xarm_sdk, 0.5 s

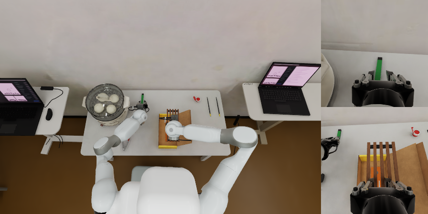R 495 -83 215, 43 1 -91, 1 -100 -1, 30. L 760 164 52, 79 8 -61, 10 -99 1, 36. Camera 58 -16 1413, 43 1 -90, 3 -100 0
right.set_servo_cartesian([495.4, -83.4, 215.0, -179.6, -25.2, 0.3])
right.set_gripper_position(283)
left.set_servo_cartesian([760.0, 163.9, 51.9, 179.3, -52.3, 6.4])
left.set_gripper_position(341)

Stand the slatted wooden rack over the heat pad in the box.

right.set_servo_cartesian([492.0, -69.7, 149.9, -179.6, -24.7, 0.5])
right.set_gripper_position(141)
left.set_servo_cartesian([760.1, 163.9, 52.1, 179.4, -52.3, 6.4])
left.set_gripper_position(346)
